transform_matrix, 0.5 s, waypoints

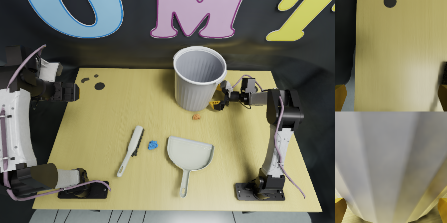R 475 -217 59, 26 93 -26, 97 -24 8, 94. L 270 413 317, 48 -1 -87, 1 -100 2, 94. Camera -153 35 882, 53 -1 -85, 1 -100 2
right matrix: -0.014 0.966 0.258 0.475 0.272 -0.245 0.931 -0.217 0.962 0.083 -0.260 0.059; gripper: 0.094
left matrix: 0.874 0.013 0.485 0.270 0.021 -1.000 -0.010 0.413 0.485 0.019 -0.875 0.317; gripper: 0.094

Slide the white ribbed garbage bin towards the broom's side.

right matrix: -0.032 0.991 0.133 0.484 0.288 -0.119 0.950 -0.150 0.957 0.068 -0.281 0.054
